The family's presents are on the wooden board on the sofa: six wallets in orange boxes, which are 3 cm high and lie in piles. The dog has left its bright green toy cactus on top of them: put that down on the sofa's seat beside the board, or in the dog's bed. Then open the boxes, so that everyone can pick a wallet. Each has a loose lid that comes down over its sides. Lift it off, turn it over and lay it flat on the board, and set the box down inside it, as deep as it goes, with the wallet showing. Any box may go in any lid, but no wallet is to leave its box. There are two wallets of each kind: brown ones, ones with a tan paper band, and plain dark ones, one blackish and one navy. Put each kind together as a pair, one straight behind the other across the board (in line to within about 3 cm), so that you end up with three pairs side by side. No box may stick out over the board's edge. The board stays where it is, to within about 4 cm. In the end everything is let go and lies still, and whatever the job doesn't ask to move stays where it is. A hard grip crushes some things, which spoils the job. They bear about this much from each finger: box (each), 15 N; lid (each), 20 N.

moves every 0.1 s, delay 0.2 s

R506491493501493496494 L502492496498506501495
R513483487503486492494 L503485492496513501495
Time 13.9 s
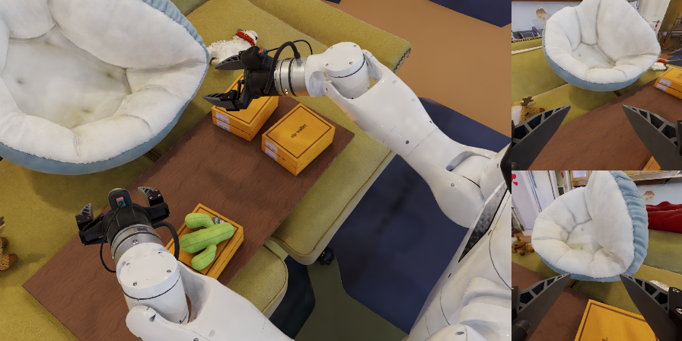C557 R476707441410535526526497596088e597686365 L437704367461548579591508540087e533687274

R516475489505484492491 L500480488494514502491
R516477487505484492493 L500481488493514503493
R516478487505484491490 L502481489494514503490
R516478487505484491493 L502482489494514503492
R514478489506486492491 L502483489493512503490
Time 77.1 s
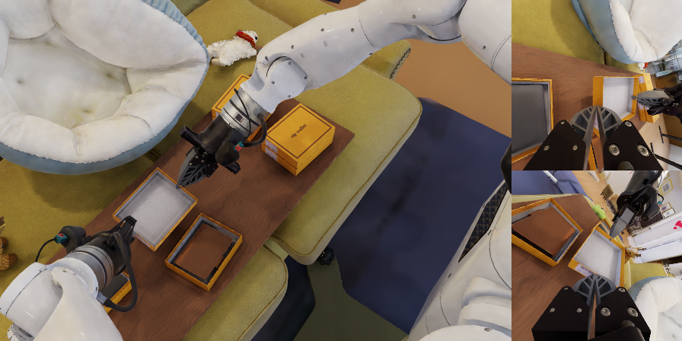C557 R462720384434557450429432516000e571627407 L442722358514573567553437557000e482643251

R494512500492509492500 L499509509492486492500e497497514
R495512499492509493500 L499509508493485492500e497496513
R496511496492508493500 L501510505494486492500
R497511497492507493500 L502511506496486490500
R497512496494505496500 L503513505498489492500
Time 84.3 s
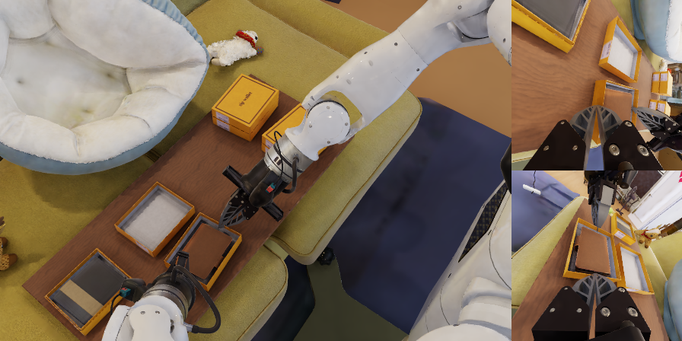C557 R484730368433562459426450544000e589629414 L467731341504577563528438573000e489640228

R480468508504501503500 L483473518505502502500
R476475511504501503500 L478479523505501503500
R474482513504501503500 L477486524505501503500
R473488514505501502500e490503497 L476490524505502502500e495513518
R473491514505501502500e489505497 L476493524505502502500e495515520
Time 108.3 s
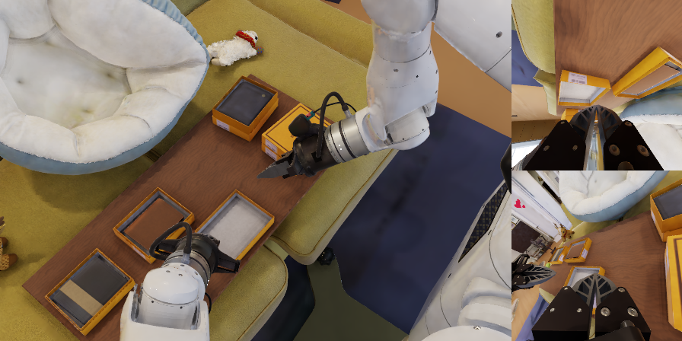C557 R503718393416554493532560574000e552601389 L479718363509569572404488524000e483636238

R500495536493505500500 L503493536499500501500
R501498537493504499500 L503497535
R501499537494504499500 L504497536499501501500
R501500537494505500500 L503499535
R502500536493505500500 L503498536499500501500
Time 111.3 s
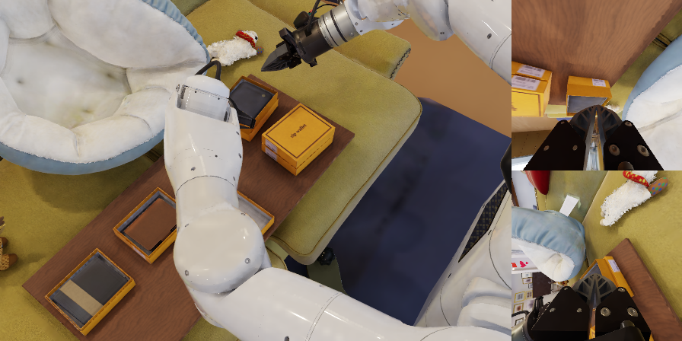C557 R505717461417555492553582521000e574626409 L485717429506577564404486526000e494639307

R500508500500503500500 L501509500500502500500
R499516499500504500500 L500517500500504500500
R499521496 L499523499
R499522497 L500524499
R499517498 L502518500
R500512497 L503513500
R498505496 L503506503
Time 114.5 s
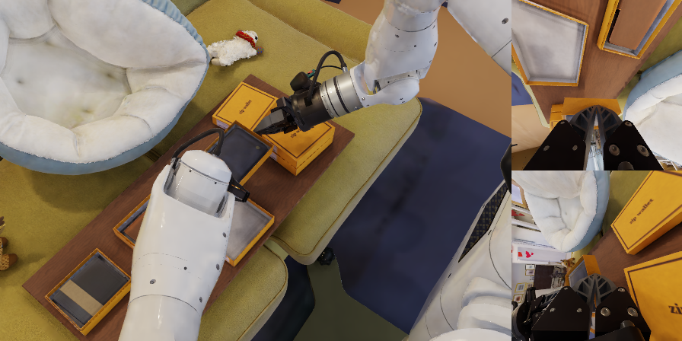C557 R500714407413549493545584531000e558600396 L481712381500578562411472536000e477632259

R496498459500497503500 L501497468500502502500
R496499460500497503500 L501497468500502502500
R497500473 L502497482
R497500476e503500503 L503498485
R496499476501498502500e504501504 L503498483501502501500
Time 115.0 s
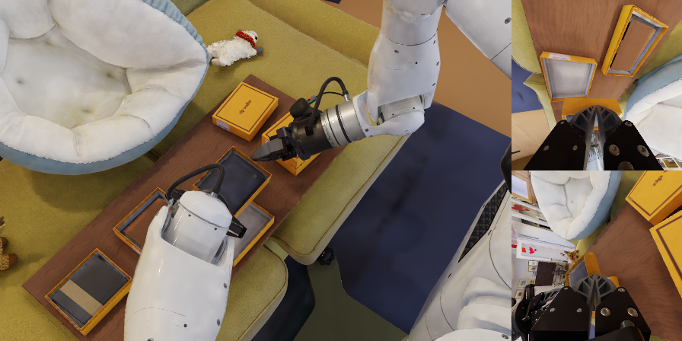C557 R499714393412547492542585533000e557600394 L480711368498579561412469537000e479629246

R496498474500498502500 L502499481
R498499481 L504499489
R498502486 L504502494501502500500
R498505487499498502500 L504504495
R497505487 L504506494
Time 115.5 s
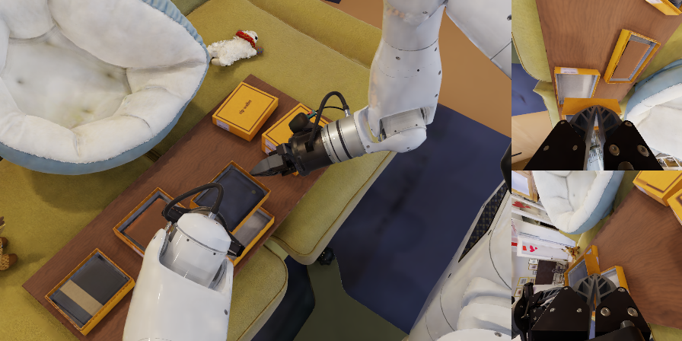C557 R498715385412546492541585534000e557602395 L479712360498578562414467539000e481627239

R497504489e503508505 L505505495500501500500
R497503490e505506506 L505504496
R497503490500499502500 L505504497
R497503490 L505504497
R498501491 L505503498
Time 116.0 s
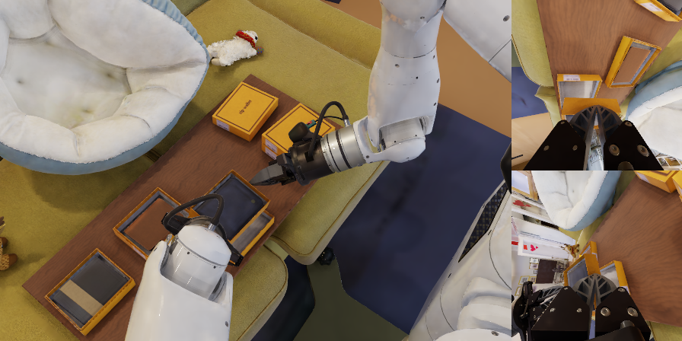C557 R498718382411545492540585535000e557605396 L479715358497579562414467539000e481628238

R498499493 L504501500
R497497495 L505500501
R497497495 L504499501
R497497495 L504499501
R497497495 L505499502
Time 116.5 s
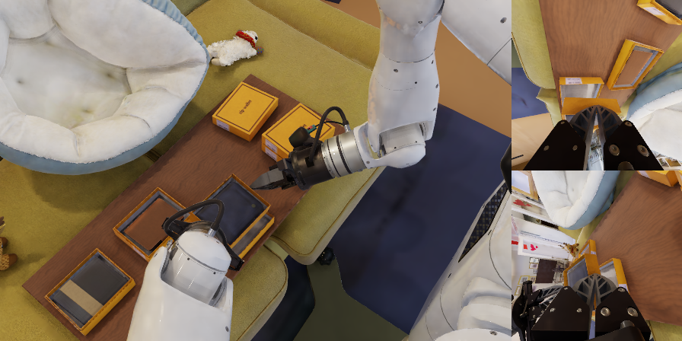C557 R498720381411545491539585535000e557609397 L478716357497579562414466539000e482628237

R498497496 L505499502
R498497496 L505499502
R498497496 L505499502
R498504497500498501500 L506506502501501501500
R499512498500497502500 L508512503
R500515497 L510515502
R500514496 L508514503
R500510497 L507511503
R500509498e506511506 L507510504
R501504499e508506507 L509505506
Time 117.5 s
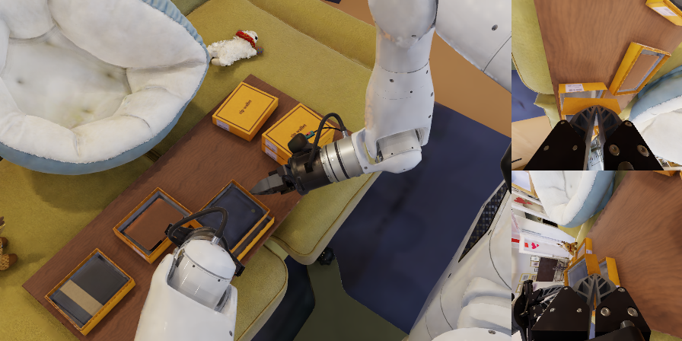C557 R499727382411544490538585536000e558614398 L479723357496579562415465539000e481630239

R502500501 L510501507
R501498500 L509500506501500499500
R501498499501499500500 L508500505502500498500
R500498497504499497500 L508503503505501496500
R499498496506499495500 L506505502508501494500
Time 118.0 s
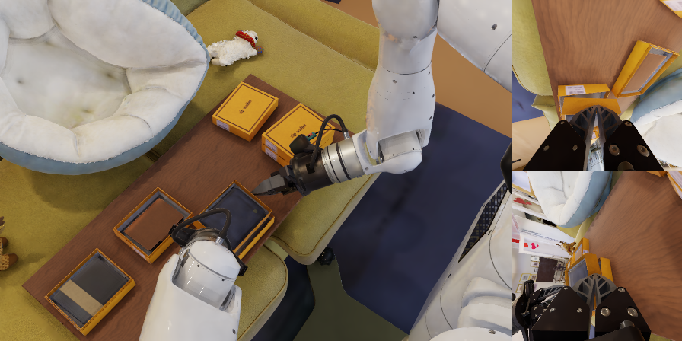C557 R500728383411545491539584537000e558614398 L481725358497577563414465538000e482632239

R498495492506499495500 L505508497507500493500
R499496490505499496500 L506508496506500494500
R501496490502499498500 L508505496503501496500
R502496490 L510501496
R501499493497499497500 L508499500498501496500
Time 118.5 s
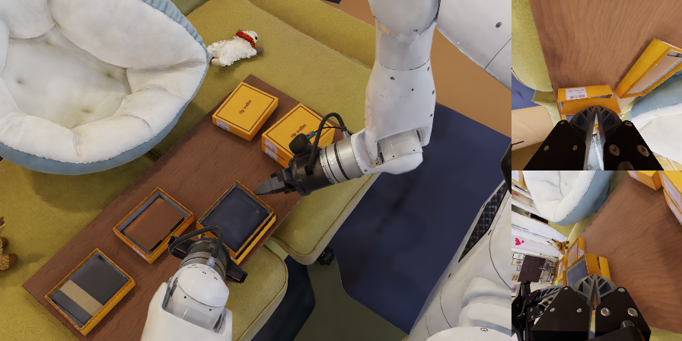C557 R501727382415552496546577544000e556609395 L481728357502572570412469535000e483634237

R499501495494499494500 L506500501495501492500
R497501497493498493500 L503500505494501491500
R497502498492498492500 L501500507494500491500
R498500498496499495500 L503498506497500494500
R498497498 L504495506
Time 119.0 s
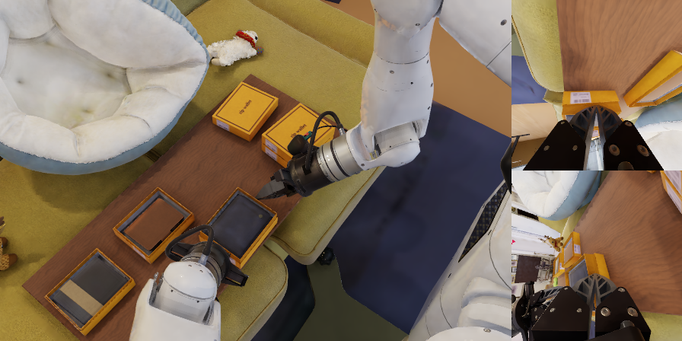C557 R502729381422562489555576536000e555605394 L483730355512578562409484537000e482634239

R500501496 L505499504
R499505496 L505502504
R494504500 L501502507
R490501503499498501500 L497500510
R488499504 L496498511501500500500
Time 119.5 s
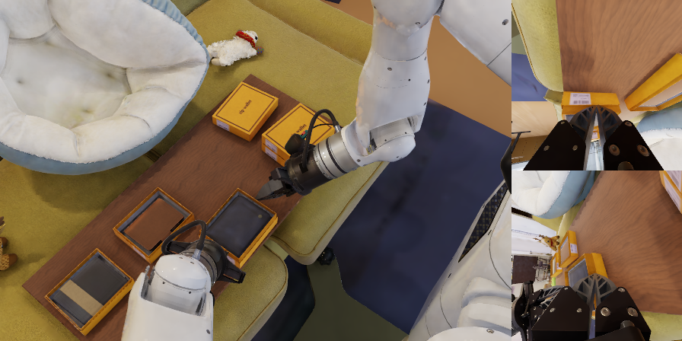C557 R501731381423563489556575536000e554604393 L482731356512578561408485537000e481634242

R490500504 L496495511
R496500504 L497495506
R502500504 L497496501
R505500504 L498497498
R505501506 L496498496
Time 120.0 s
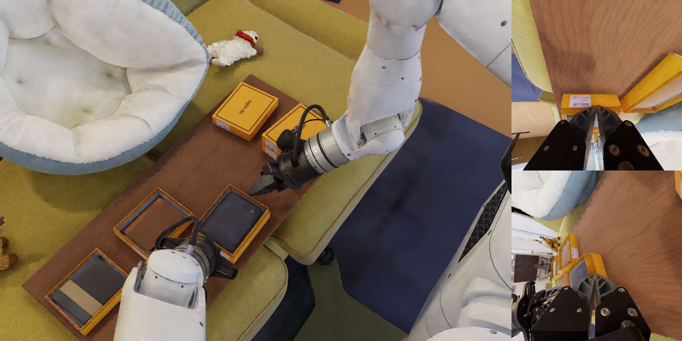C557 R498730384422562487554576536000e554604393 L479731358513578562408485537000e481634243

R504497506 L496495496
R504493505 L497491497
R503487504 L497486498
R503484504 L497482499
R502489504 L498487500
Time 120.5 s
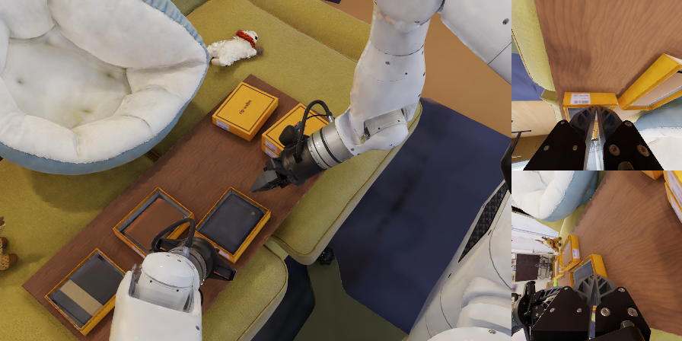C557 R499726385422561487554576536000e555602393 L478727356513578562408485537000e481633242

R501497503 L499494500
R502501502 L499499499
R502501502
R502501502
R502501502
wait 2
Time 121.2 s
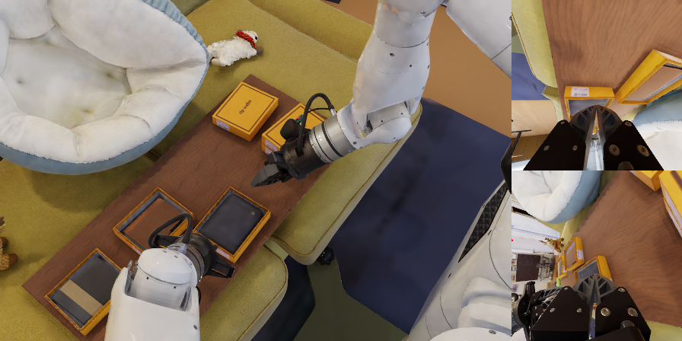C557 R499724386422561487554576536000e556598393 L478725356513577562408485537000e481631240

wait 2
R500497500497501497500 L500497500499501499500
R500493500494502495500 L501494500498503498500
R499488503491504494500 L501490503497505498500
R501487504489505492500 L501489504497506498500
R500490508492505493500 L501491506498506499500
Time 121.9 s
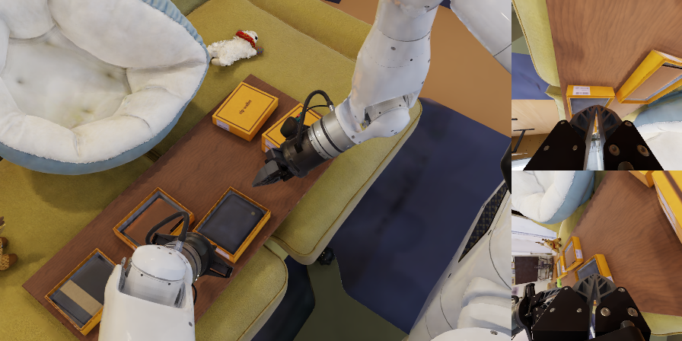C557 R501722386428567483563574525000e558594392 L478723356518579558410490542000e480630242

R499493509494504495500 L502495506498505500500
R501495508494503496500 L504496507498504499500
R501496507496502497500 L503498504498503499500
R499498505 L501499502
R498499502
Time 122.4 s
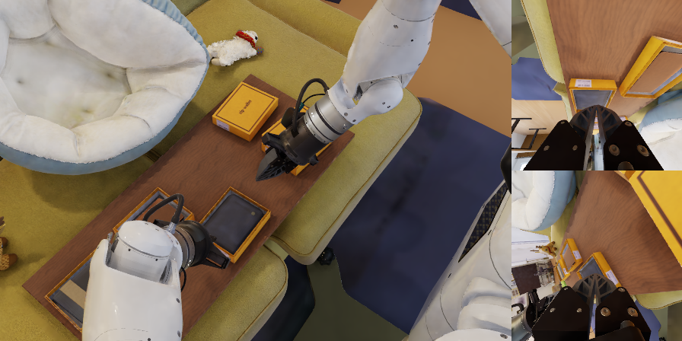C557 R502720388433571479570570513000e560589392 L479720358524581554413493548000e479629246

hold
L502502500
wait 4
R499509501500499501500 L500509501500498500500
R498519502500497501500 L501518502500497500500
R500524500 L503522500
R500522498 L503522500
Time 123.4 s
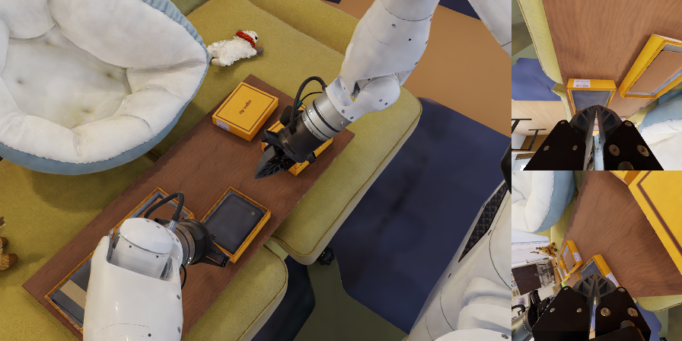C557 R501724389433571478569571515000e560593393 L479725359522581555412493547000e478631248

R500516497 L501517501
R499512497 L502511501
R497506496 L503505504
R496502494 L504502506
R495500492 L505500507
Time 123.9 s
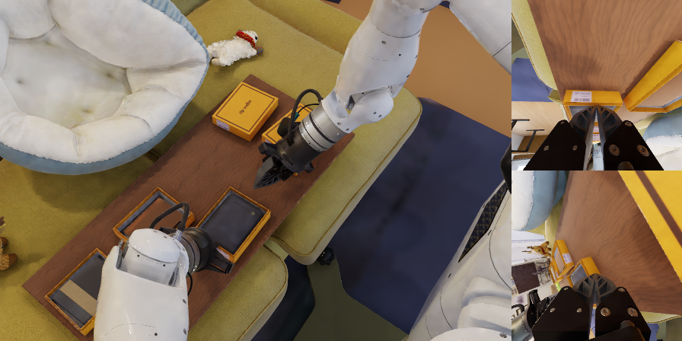C557 R500730388433571477569571515000e558599395 L480731359522581554412493546000e479633250

R496500491 L505499507
R498500494 L503498505
R499500498 L502498503
R500494499 L501492502
R500487499 L501485502
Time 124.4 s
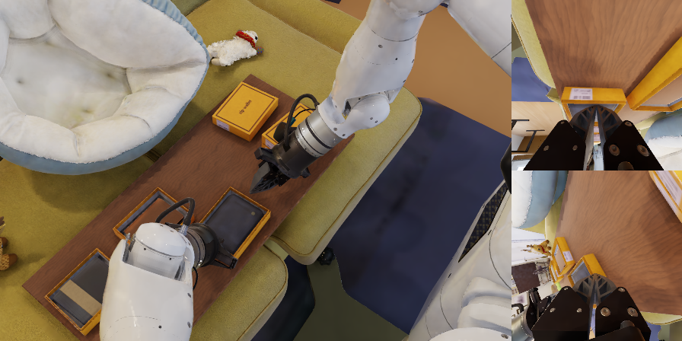C557 R498730386433571477569571515000e557598394 L482731361522581554412493547000e478634252

R500482500 L499480501
R501482500 L498480500
R500483499500500505500 L498477500501500506500
R500484497500501510500 L497475499500500511500
R502492496499501509500 L499480498501501510500
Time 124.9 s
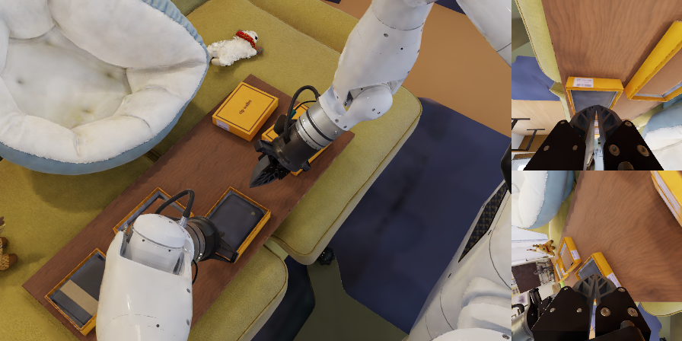C557 R497722386430568477567573515000e559594393 L482723361519582554412490546000e478631250

R502499494499501506500 L498487497501501508500
R500501494499501505500 L497493495500501506500
R500500492499500505500 L498493495500501505500
R500500493499500505500 L497494495500500506500
R500500494499500505500 L498494495500500506500
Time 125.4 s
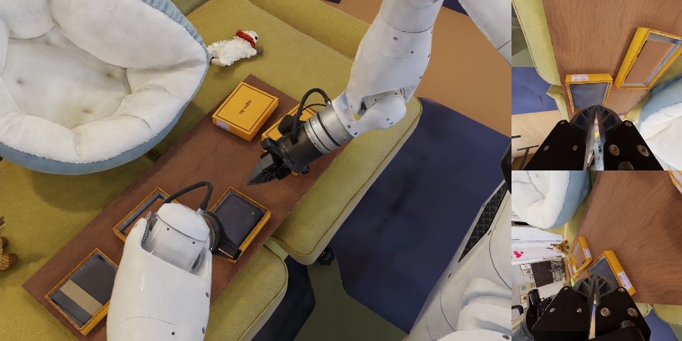C557 R497719384421558478556581514000e561596396 L481717360508584554415478547000e479627246

R500500496500500503500 L499496497
R501501498 L499498498
hold
hold
hold
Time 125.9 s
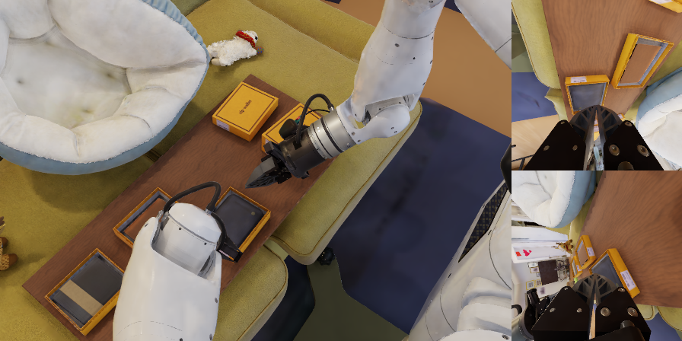C557 R497719382419554478553584514000e561599398 L481715359504584554416474548000e479626244

hold
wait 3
L495510495
L489520489
L489526488
L494525492
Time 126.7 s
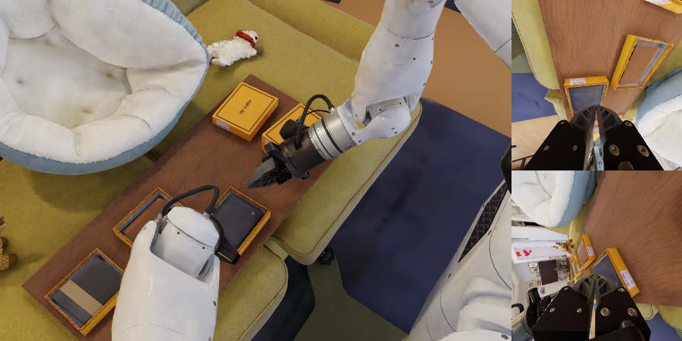C557 R497719382419554478553584514000e561599398 L478720356504584554416473548000e479627244

L499524498
L502525500
L503524501
L503523501
L508515509
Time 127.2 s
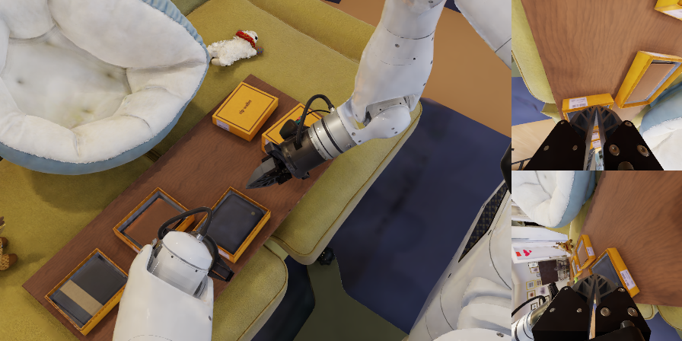C557 R497719382419554478553584514000e561599398 L477730355504584554416473547000e479631245

L514509515
L517503520
L517501521
L517500521
L517500521
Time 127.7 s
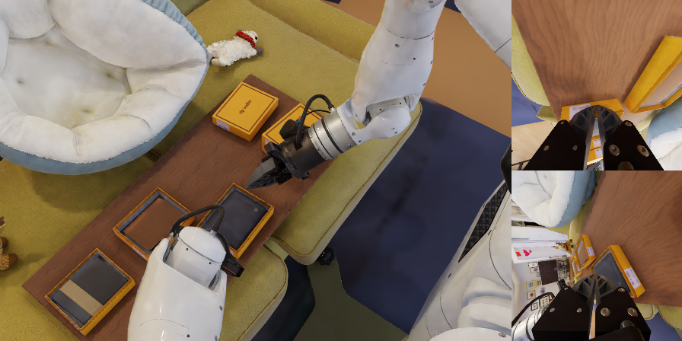C557 R497719382419554478553584514000e561599398 L482735362503584554416473547000e479635252

L516499520
L515499518
L507498509
L501498501
L497491498
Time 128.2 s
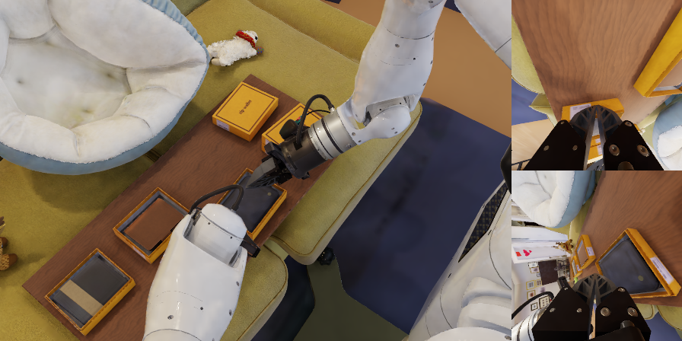C557 R497719382419554478553584514000e561599398 L489735370504584554416474548000e478637258

L497486498
L498488500
L499490500
L499490500
L498490501
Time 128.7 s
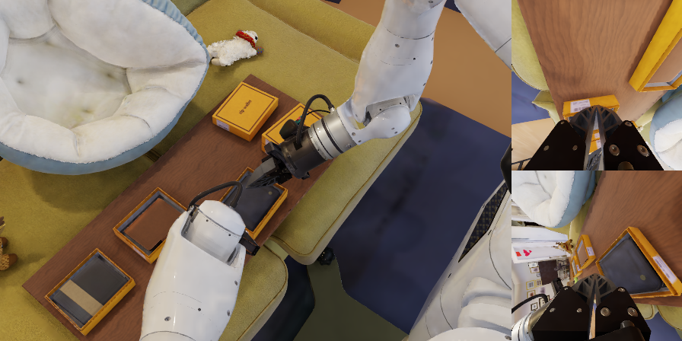C557 R497719382419554478553584514000e561599398 L488730369504584554416474548000e478635256

L499491500
L500491500
L499491500
L499492501
L499495501
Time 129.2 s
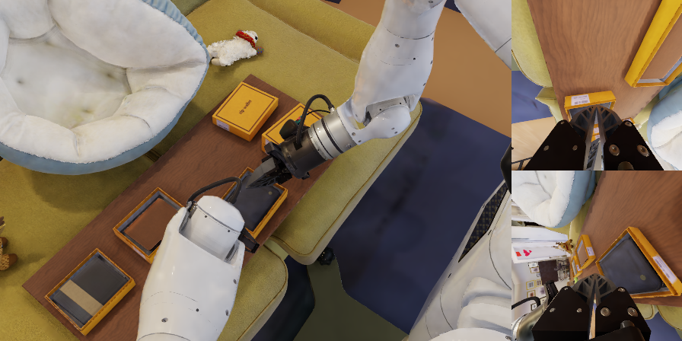C557 R497719382419554478553584514000e561599398 L488726368504584554416474548000e478634255

L500498501
hold
hold
R505495507498502499500 L501492502502504502500
R510490514496503498500 L502484504503507504500
R515493523497504497500 L505483509504509505500
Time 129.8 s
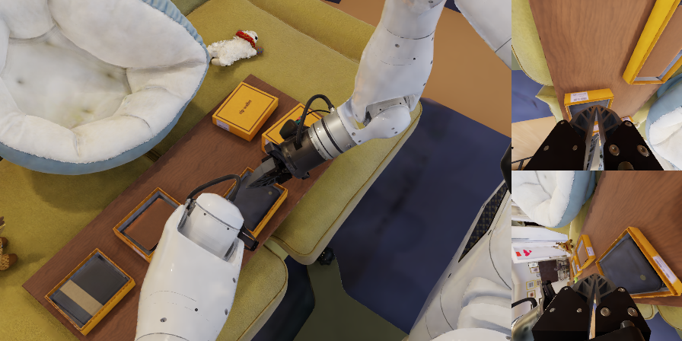C557 R498718382419554478553584512000e562599398 L488724369504584555417472549000e478632255

R518498528497504497500 L508484514505510506500
R520500529496504496500 L511489517505510506500
R520500530496504496500 L514493520504510506500
R519499530497504497500 L514497520504510506500
R520500530497505497500 L513499521505510506500
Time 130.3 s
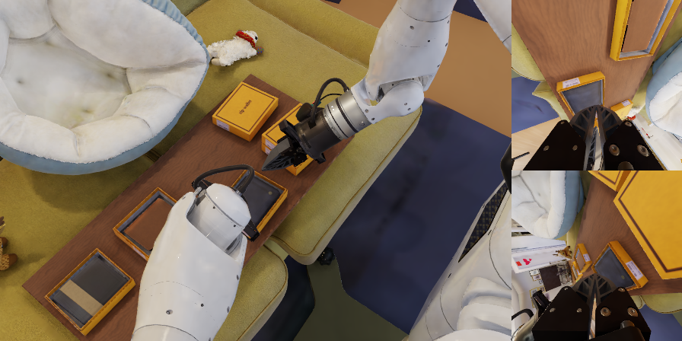C557 R507717394421557478559581501000e568596401 L491717376505580560430460559000e477630257

R520500530496505497500e504500502 L512501520505510506500
R520500530496504496500e502501501 L513501520504510506500
R520502529497503496500 L513501520504510507500
R520501529497504496500 L513500522505510507500
R521500529496504496500 L513501521505510506500
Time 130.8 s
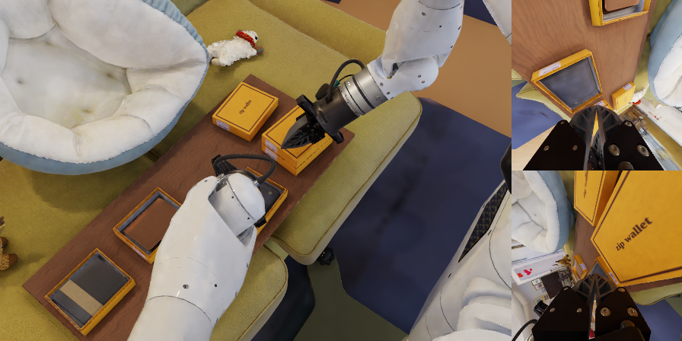C557 R517717408423560479563577490000e572596404 L498717386508575566447447566000e477630266

R520500529496504497500 L513501520504510506500
R520500530497504497500e505505504 L513501520504510506500e501492523
R521501529497504496500e504506504 L513500521505510506500e502489525
R520501527497504496500 L510501518504509506500
R517501523497503497500 L508502515503508506500
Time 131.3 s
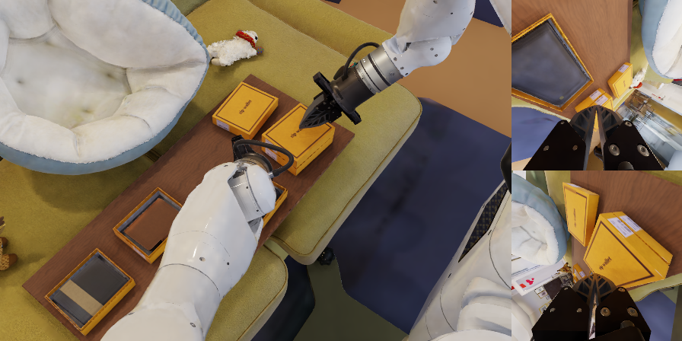C557 R527717422425563480567572479000e576597407 L504716397512570571466436569000e477629275

R514501518498502498500 L507501513502507504500
R508501511 L505501507501504502500e502487515
R506501508499501498500 L503501506501503502500e502485515
R506500508 L503501506501504503500
R507500510499501499500 L503500506502503503500
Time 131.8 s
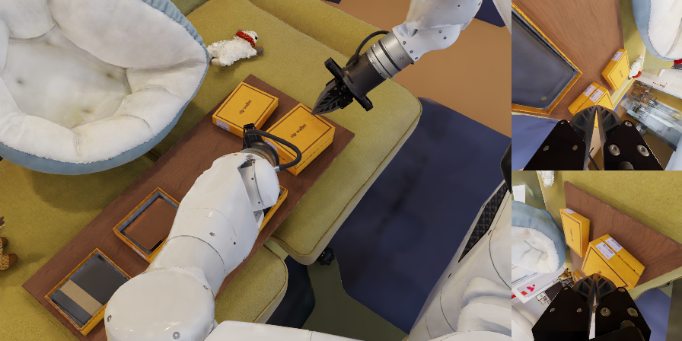C557 R533717430427565480568568474000e579600409 L508717403515568572477432569000e479626283

R507501508 L504501505502503502500
R506501507499501499500 L504501505e503489512
R505500507 L504501505501502501500e504487514
R505500508500501499500 L502500504501503503500
R504500506499501499500e509498503 L502501503500502502500
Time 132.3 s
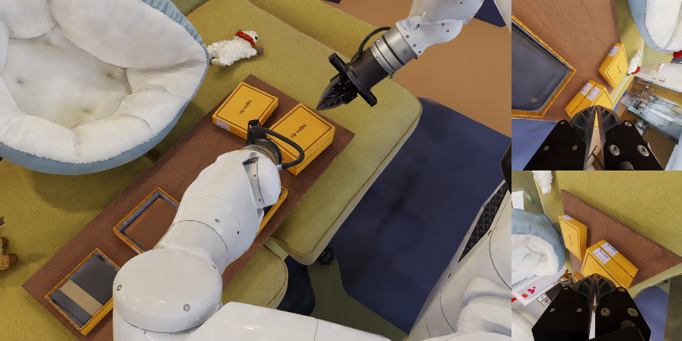C557 R535717433427566480568567472000e581601410 L509716406516566573481429568000e479623287

R502500504e508498502 L502501502
R499498503
R499499501
hold
hold
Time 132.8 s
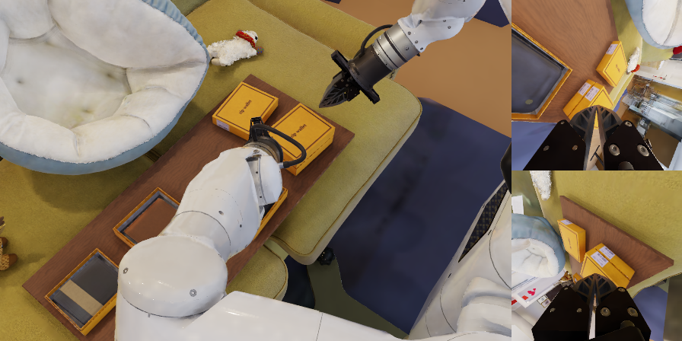C557 R537717435428566480569566471000e583602411 L510717406516567573484429569000e481622290

hold
R500507503501501500500 L503509503
R500515506 L506517506500501500500
R501520503 L506522504
R501521500 L503523502e507506513
R500517498 L502518500e506501512
R499512498 L501512500
R497506497e505502502 L502505503
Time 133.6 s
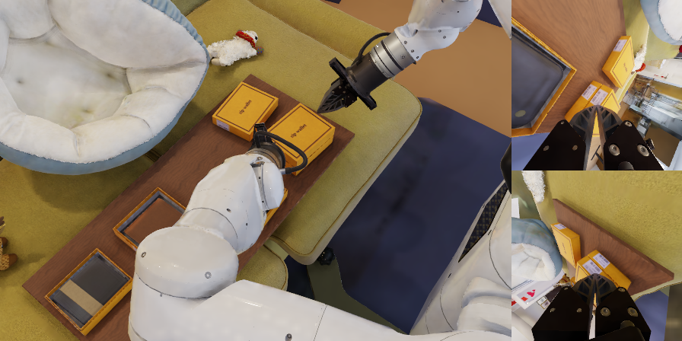C557 R536725436428566481569566470000e583607412 L512726408517567573484429569000e483625294

R496502495e505497501 L505502505
R494499495 L506501506
R493500494 L506500507
R496500495 L504500504e503496507
R497499496 L505498502e502495506
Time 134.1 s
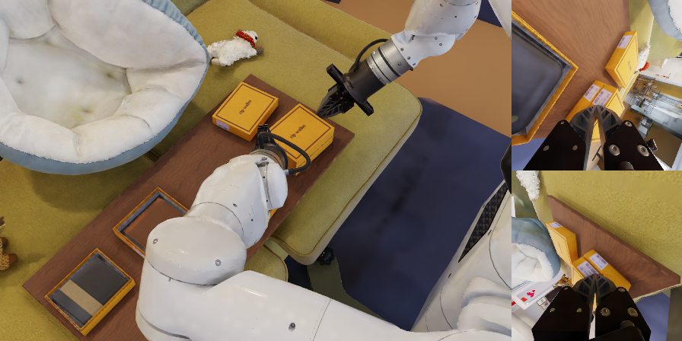C557 R535727435428566482569567470000e584608412 L512728410516567572485429569000e484626297

R497493496 L506491502
R497486496 L506484502
R497481497 L505478502
R497479497 L505476503
R497481497495503499500e507483498 L505478503501497495500
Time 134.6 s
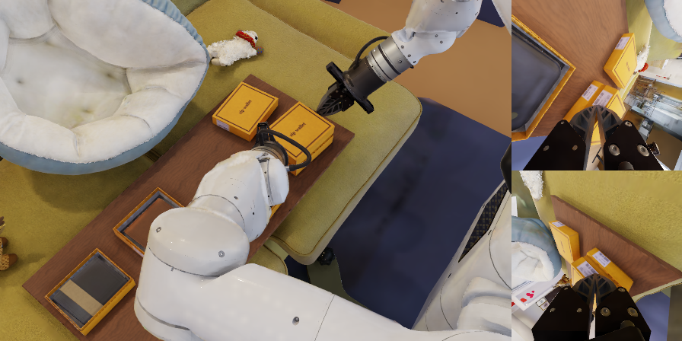C557 R535723434428567482569566471000e584604412 L512724410516568572484430569000e484623297

R497483497490506499500e509487499 L505480502500493491500
R494484497487509501500 L505482501500492487500
R494486497485509500500 L505483501501492485500
R495489495484508500500 L504485500502492484500
R495490495484507501500e561503512 L505486498502493483500
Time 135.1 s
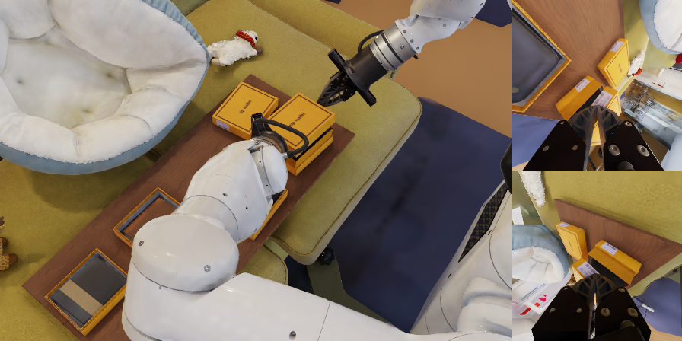C557 R534715434426564479565558451000e590600412 L512716410517566573465434567000e482621292

R489484497483508505500e563511511 L501487497502494483500
R484481498483507506500 L499489496502494483500
R485485496482506505500 L498490496502495483500
R488489493482504504500e520521503 L498490495502496483500
R489491491482503503500 L497490495502495483500
